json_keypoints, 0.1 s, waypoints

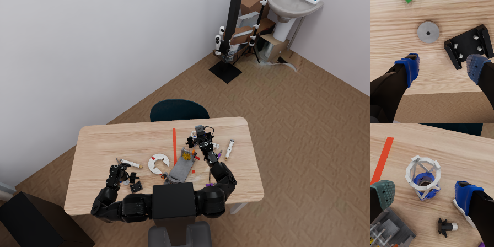R 437 -144 144, 69 14 -71, 20 -98 1, 73. L 222 281 70, -2 2 -100, -14 -99 -1, 59. Camera -162 -38 1334, 50 -3 -86, -8 -100 -1
{"right": {"points": [354.2, -159.9, 229.2, 428.2, -97.9, 144.0, 446.7, -189.4, 144.6]}, "left": {"points": [224.6, 279.0, 189.8, 216.3, 242.0, 69.3, 227.2, 320.2, 70.4]}}

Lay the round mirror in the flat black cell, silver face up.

{"right": {"points": [354.0, -161.4, 229.1, 427.5, -98.3, 144.0, 446.8, -190.3, 144.5]}, "left": {"points": [232.0, 295.9, 175.8, 228.7, 256.5, 55.6, 233.3, 336.4, 56.0]}}
